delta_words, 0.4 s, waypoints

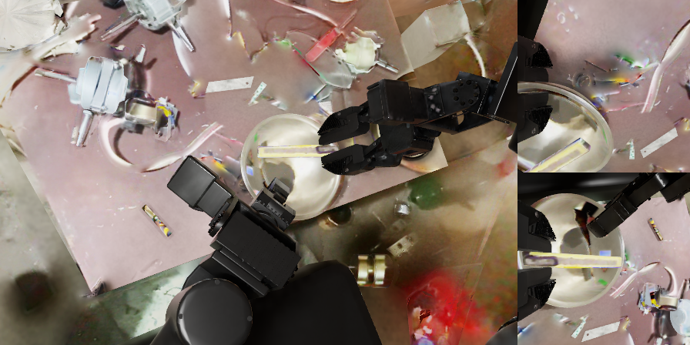R 285 756 220, -49 87 -6, -12 0 99, 18. L 201 809 144, 27 89 37, 52 -46 72, 12. Camera 863, 22 95 22, 97 -23 0

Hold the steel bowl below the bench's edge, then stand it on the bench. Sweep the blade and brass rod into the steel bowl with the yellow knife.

R left 3 up 2 near 2 tipaway 0 close 18 L right 2 up 3 away 3 tipaway 1 close 12
